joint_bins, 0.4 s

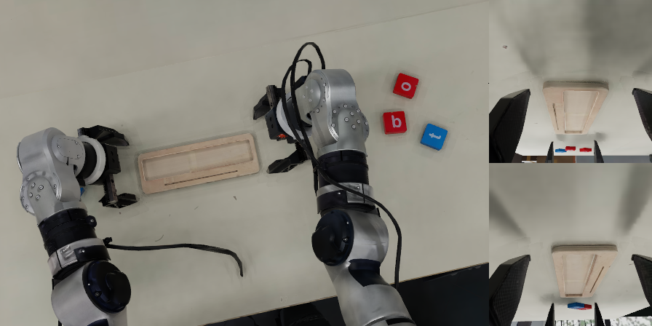R joints -74 -8 -49 64 85 12 -92, 372 -88 29, -1 43 -90, -100 0 1, 82. L joints -74 14 47 68 -88 14 89, 373 116 27, 2 -42 -91, 100 1 1, 81. Camera 108 0 1013, 24 -5 -97, -21 -98 0

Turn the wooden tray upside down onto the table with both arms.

131 140 130 117 124 121 128 255 131 116 127 114 130 125 131 255
